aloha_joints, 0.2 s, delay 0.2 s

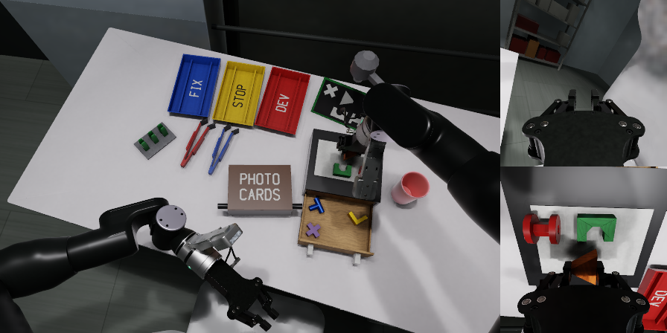R joints 101 23 -121 -67 -27 -45 36, 542 -168 100, 17 1 -99, -8 100 0, 29. L joints -20 53 60 -115 -52 14 -59, 131 -48 167, -44 -90 -1, -80 39 46, 20. Camera 151 -11 855, 36 9 -93, 24 -97 0
[-0.348, 0.933, 1.052, -2.008, -0.915, 0.251, -1.032, 0.29, 1.768, 0.408, -2.118, -1.174, -0.464, -0.789, 0.633, 0.44]

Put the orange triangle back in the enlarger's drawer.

[-0.348, 0.933, 1.052, -2.008, -0.915, 0.251, -1.032, 0.29, 1.904, 0.688, -2.159, -1.667, -0.439, -0.618, 0.764, 0.00]
